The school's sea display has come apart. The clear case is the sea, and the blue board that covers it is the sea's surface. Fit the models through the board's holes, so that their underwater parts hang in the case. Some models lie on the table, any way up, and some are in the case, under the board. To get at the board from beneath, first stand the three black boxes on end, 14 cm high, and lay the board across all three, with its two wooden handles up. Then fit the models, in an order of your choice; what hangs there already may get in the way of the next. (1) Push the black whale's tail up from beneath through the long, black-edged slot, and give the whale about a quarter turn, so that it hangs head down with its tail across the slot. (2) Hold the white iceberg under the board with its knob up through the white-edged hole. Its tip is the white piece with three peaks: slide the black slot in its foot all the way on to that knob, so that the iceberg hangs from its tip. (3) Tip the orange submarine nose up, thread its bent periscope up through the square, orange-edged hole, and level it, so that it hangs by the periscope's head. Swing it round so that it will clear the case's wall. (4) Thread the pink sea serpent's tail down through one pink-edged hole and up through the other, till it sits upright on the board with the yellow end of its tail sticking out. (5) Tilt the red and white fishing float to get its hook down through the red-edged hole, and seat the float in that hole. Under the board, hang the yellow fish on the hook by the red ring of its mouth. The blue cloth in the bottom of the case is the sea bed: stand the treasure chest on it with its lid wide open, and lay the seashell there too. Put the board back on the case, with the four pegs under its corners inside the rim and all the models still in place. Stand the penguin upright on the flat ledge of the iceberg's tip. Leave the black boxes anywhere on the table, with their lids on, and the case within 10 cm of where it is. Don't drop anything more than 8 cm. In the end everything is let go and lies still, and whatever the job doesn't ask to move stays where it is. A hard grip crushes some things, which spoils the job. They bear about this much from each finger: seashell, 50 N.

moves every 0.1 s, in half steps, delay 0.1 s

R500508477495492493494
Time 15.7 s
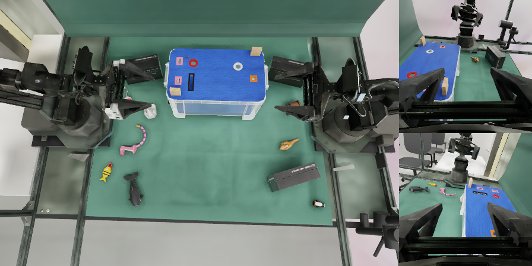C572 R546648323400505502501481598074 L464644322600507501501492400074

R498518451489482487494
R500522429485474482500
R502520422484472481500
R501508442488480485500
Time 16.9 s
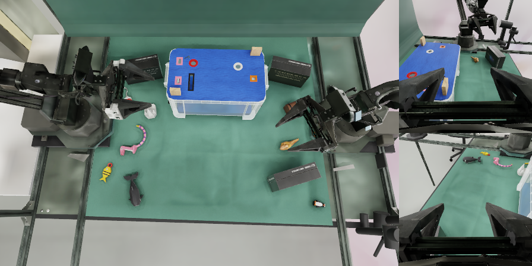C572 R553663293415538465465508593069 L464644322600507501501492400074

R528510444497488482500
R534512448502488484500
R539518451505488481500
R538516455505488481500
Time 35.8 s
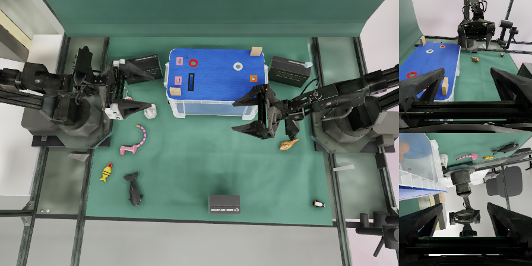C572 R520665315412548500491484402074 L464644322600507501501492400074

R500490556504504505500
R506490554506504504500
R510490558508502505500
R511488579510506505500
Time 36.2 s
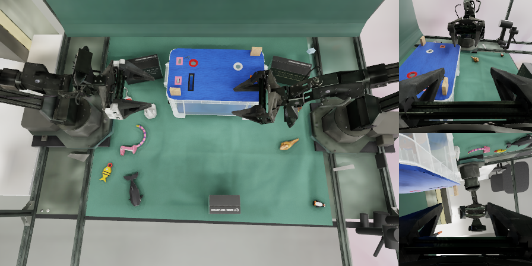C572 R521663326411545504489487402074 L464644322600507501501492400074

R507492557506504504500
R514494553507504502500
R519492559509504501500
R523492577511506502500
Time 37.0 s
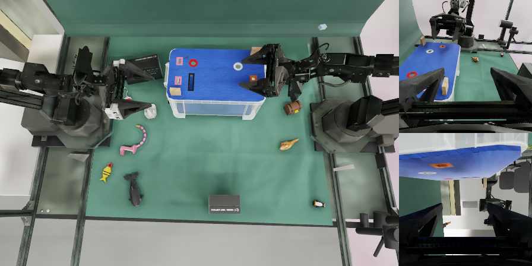C572 R528661347410541514484497401074 L464644322600507501501492400074

R526498550506506500500
R531500546506504498500
R538502548507504497500
R549502567509508496500
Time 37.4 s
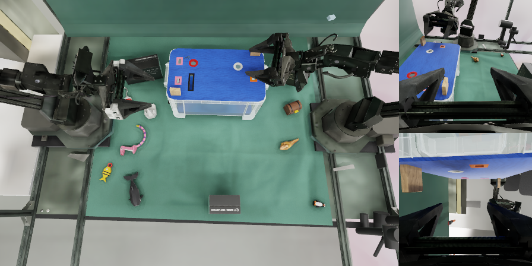C572 R535661358411541520479503402074 L464644322600507501501492400074

R533504545506506498500
R537504539507504495500
R546506540507504495500
R560508556509508495500
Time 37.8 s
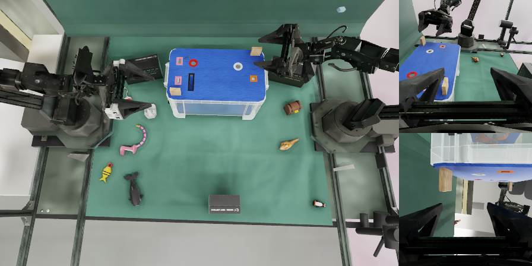C572 R541661365413542524477507403074 L464644322600507501501492400074

R541506540505506496500
R543508533504504494500
R553512531505504492500
R569514544505508492500
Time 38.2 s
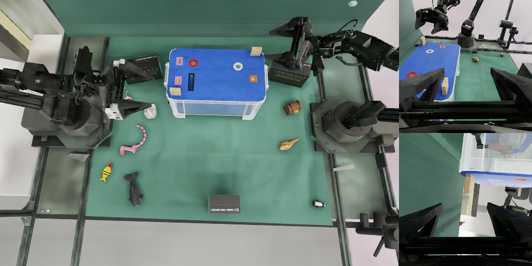C572 R550662372415544528474512404074 L464644322600507501501492400074

R546510529504506494500
R547512522502506493500
R557514519501504491500
R575518529503508490500
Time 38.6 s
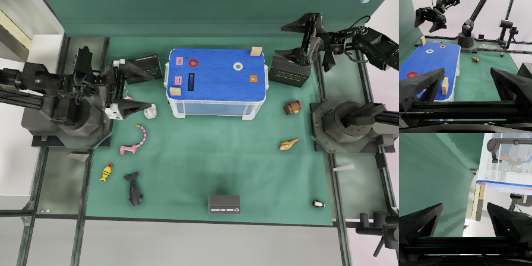C572 R560664376418548533471515405074 L464644322600507501501492400074

R551512521502506493500
R552516512500506494500
R559518507499506492500
R578522513496510489500
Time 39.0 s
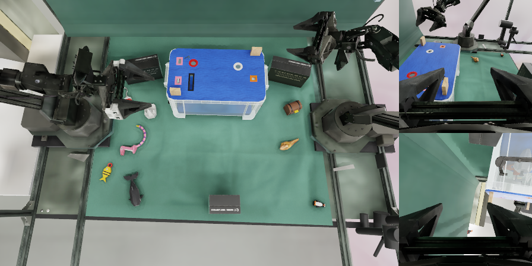C572 R573667380423552537467518407074 L464644322600507501501492400074

R553514510497506493500
R552518501495506493500
R557524493495506491500
R575528495494510490500
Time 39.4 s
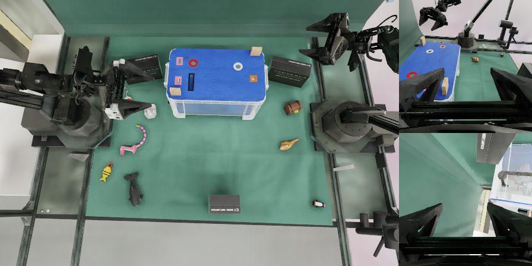C572 R582670380427557539465518408074 L464644322600507501501492400074

R551518498495506493500
R546526491492504497500
R548536481488502496500
R564546477483504496500
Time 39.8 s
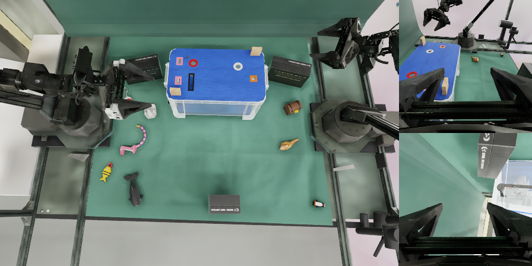C572 R592674377432561539463517409074 L464644322600507501501492400074

R544532485489504498500
R523542482487496501500
R511554479486488503500
R511558479485488506500
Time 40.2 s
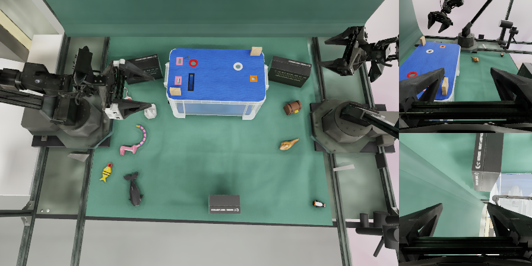C572 R599683373432566532466511407074 L464644322600507501501492400074

R511550483487492505500
R505530490491496504500
R498524490493494505500
R496526489494492507500
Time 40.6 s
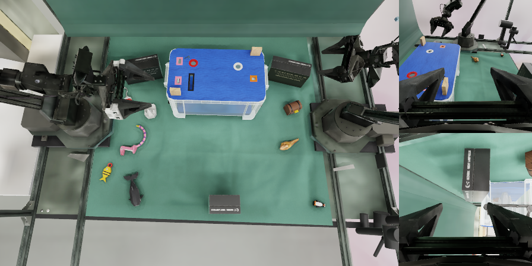C572 R600688371430566527469507405074 L464644322600507501501492400074

R494526490494494507500
R495520491494496507500
R493518494496496506500
R494518496496496506500
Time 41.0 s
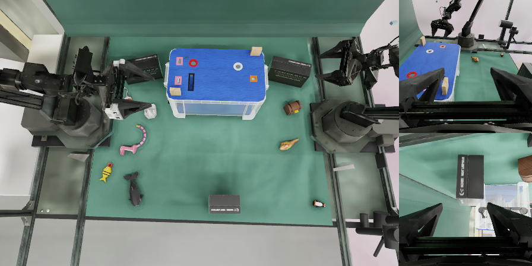C572 R599692369428566522474504404074 L464644322600507501501492400074

R496516495495496504500
R495516493495496504500
R496512495
R497508497
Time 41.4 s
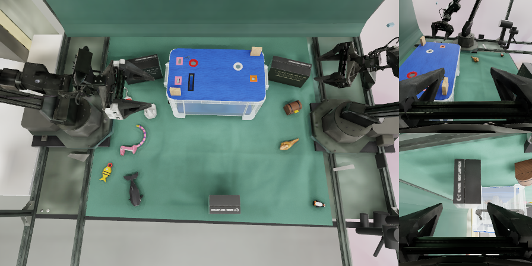C572 R599694368427565520476502403074 L464644322600507501501492400074

R497504499
R497504499
R495502498
R495502498
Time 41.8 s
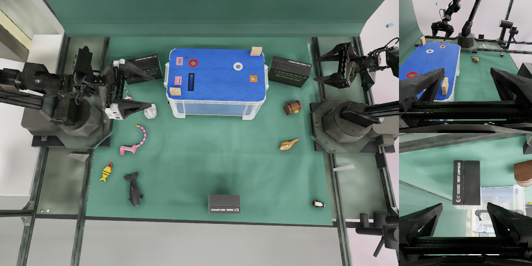C572 R599694368427565519476501403074 L464644322600507501501492400074

R497502499
hold
hold
hold
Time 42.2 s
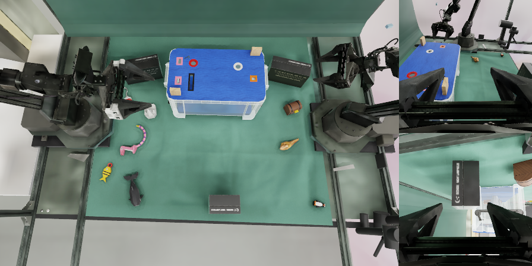C572 R598695368426565519476501403074 L464644322600507501501492400074

hold
R480510503501500502494
R462520508501500502494
R468518506
R470518505
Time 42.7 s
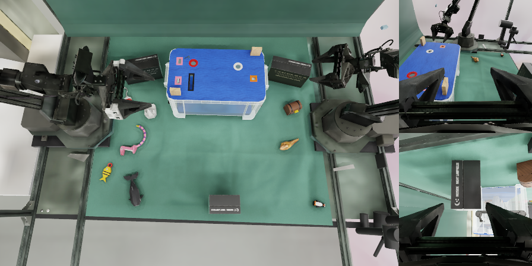C572 R594697369425564519476501403069 L464644322600507501501492400074

R474520506
R472520505
R480514503
R484512504
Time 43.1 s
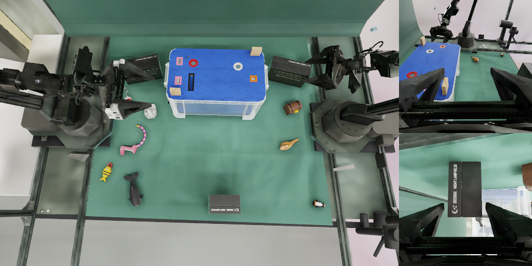C572 R590700370426564519476501403069 L464644322600507501501492400074

R486512503
R486512503
R485512501
R485510501
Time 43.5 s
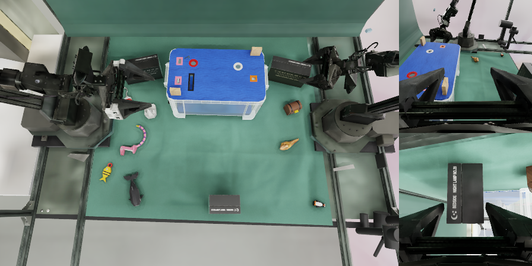C572 R587702371426564519475501403069 L464644322600507501501492400074

R485512501
R492508501
R496504500
hold
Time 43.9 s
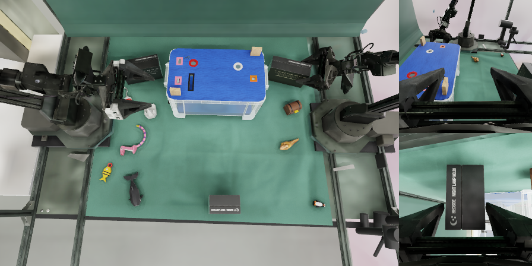C572 R586703371426564519475500403069 L464644322600507501501492400074

hold
hold
R499502498500500500460
R499500498500500500460
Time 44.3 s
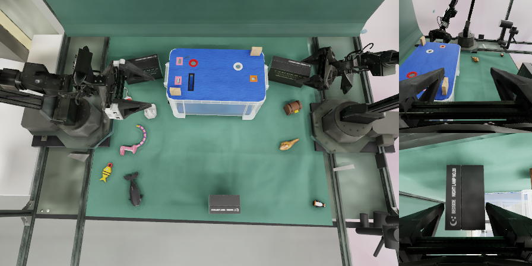C572 R586703371426564519475500403055 L464644322600507501501492400074

R500500500500500500460
R500500500500500500460
R500500500500500500460
R500500500500500500460
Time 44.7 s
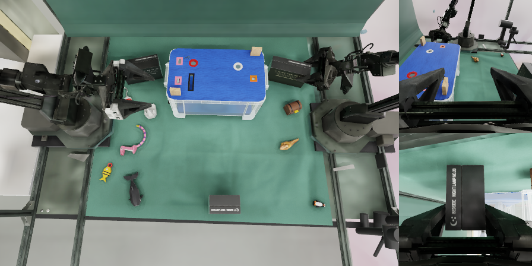C572 R586703371426564519475500403051 L464644322600507501501492400074

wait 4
R500476500
R498452501
R488434518501504504490
R478426538502510506490
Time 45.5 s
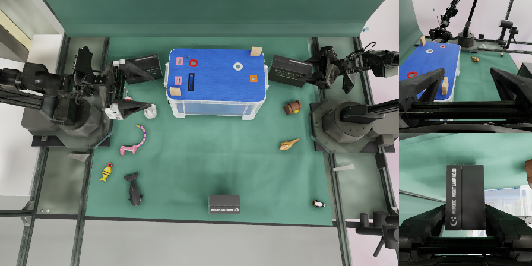C572 R585698370426564519474498404051 L464644322600507501501492400074

R457418555501518513490
R441412568498526518490
R427406571497528525490
R421402567494530528490
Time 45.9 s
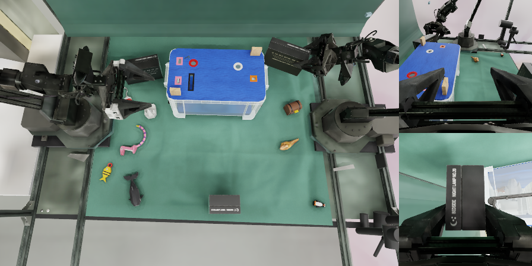C572 R576686379424559527461491408051 L464644322600507501501492400074

R417398558491528533490
R416396548490526536490
R418396536488522537490
R420394527487520537490
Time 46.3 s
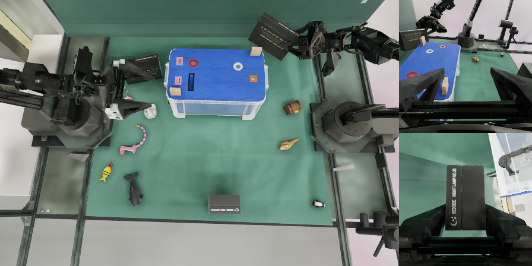C572 R562673386419548534450474418051 L464644322600507501501492400074

R423396517483518539490
R424396510481516540490
R428396502480514538490
R432396496478512538490
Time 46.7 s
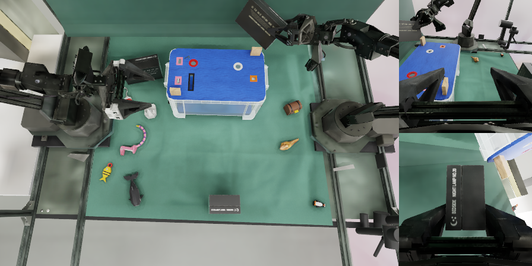C572 R547659387414536537449450430051 L464644322600507501501492400074

R436398488477510539490
R439396485477510539490
R441400480474508538490
R444402477471506537490
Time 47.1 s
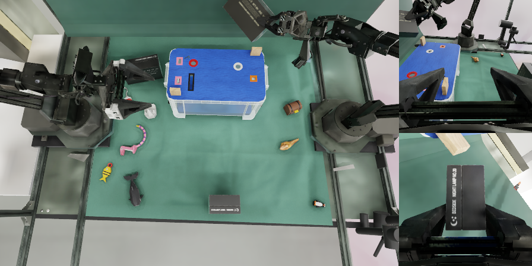C572 R538649384411527536456432442051 L464644322600507501501492400074

R448402471471504537490
R452402469471504537490
R454404464469502536490
R458406463466502535490
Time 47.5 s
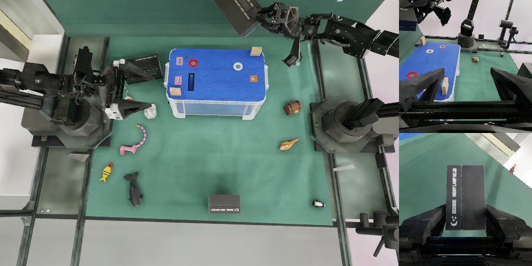C572 R528639378408519534467415459051 L464644322600507501501492400074

R461406459466500535490
R464408456466500535490
R467412455465498533490
R469416454462498530490
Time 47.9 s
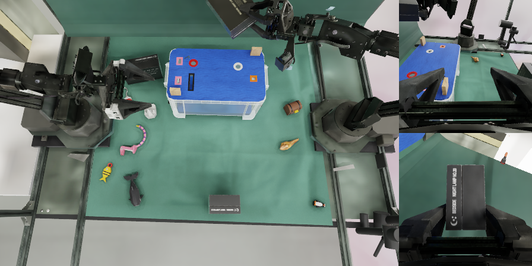C572 R521630370406512531480404479051 L464644322600507501501492400074

R473418453462496530490
R474422450461496528490
R476426449459496527490
R476430449458496525490
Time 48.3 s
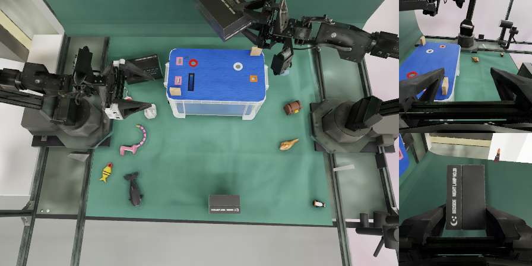C572 R515623361404509527492401507051 L464644322600507501501492400074

R478434448457494523490
R478442448457494521490
R478448448458494518490
R477454447457494517490
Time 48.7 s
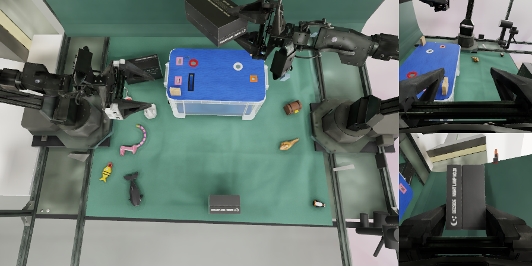C572 R511619351403508522499405532051 L464644322600507501501492400074

R476460445456494513490
R477466447455494511490
R478472444454494509490
R478476444454494509490
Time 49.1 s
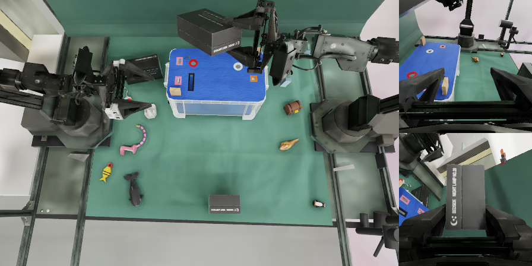C572 R507620342402512518500415553051 L464644322600507501501492400074

R478484444453494505490
R478488442454496503490
R479496440455496500490
R479502440454496498490
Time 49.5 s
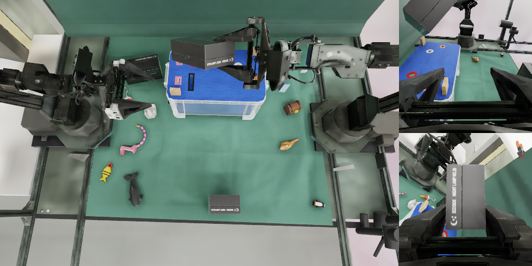C572 R503624332403519512496433574051 L464644322600507501501492400074

R479510441457498495490
R480518443458500492490
R487502460473500497490
R488506464477500496490
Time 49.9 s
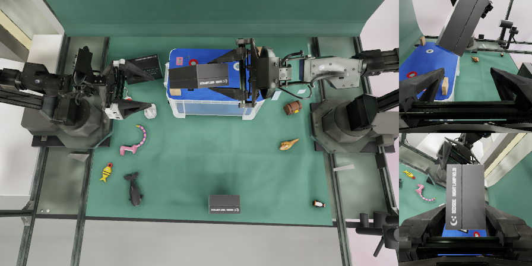C572 R501633322405529506491452587051 L464644322600507501501492400074

R486516465474502493490
R489514466474502493490
R489520466477502492490
R490528468477504490490
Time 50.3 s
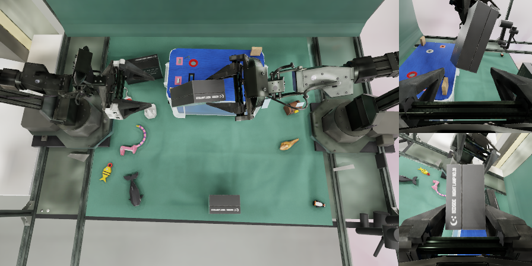C572 R500643315409541503488466593051 L464644322600507501501492400074

R490534468479504489490
R491540467480504488490
R496546467482506486490
R499552470481506484490
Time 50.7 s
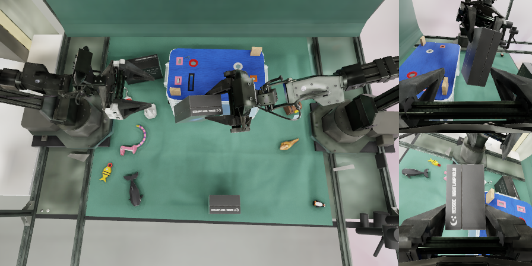C572 R499653310413550502488477597051 L464644322600507501501492400074

R498530479487504490490
R503530480487506490490
R503538475487508488490
R507552469485508484490
